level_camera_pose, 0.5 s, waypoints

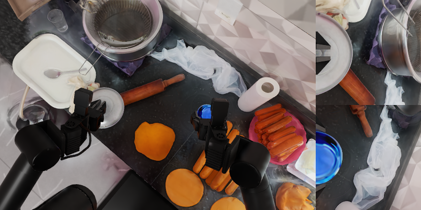R 172 871 193, 5 76 65, 100 0 -8, 75. L -207 896 237, 23 72 66, 95 -1 -32, 12. Camera 1026, 0 97 26, 100 0 0
R543718298505576565600500492075 L448724309523572566595499468012

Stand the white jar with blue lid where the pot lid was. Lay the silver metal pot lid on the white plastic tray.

R539735301504577564600500493060 L410723325499573568600500501000
